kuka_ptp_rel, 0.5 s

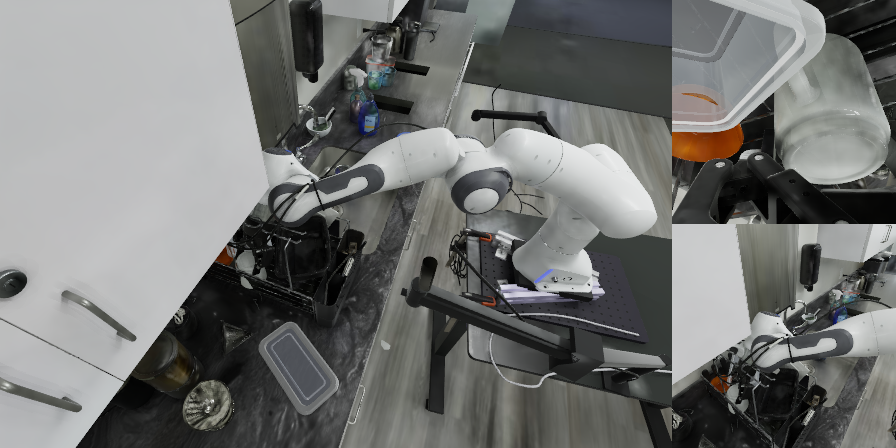R joints 9 70 7 -44 24 130 -63, 842 258 286, 22 45 -86, -86 50 4, 76. Camera 479 675 1067, 15 -62 -77, -97 -24 0

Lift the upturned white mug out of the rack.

PTP_REL {A1 0.96, A2 -3.78, A3 -1.43, A4 -5.86, A5 0.03, A6 1.97, A7 7.34}
GRIP(35.2)
